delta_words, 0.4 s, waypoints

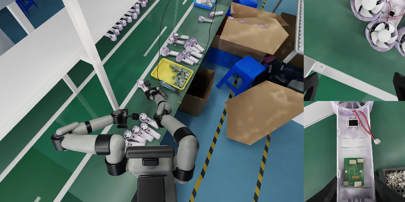R -35 1198 748, -34 77 53, 84 -1 54, 40. L -201 1092 442, -1 100 3, 3 3 -100, 89. Camera 1245, 0 87 49, 100 0 0

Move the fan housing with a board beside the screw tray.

R right 2 away 1 tipaway 0 close 11 L close 1
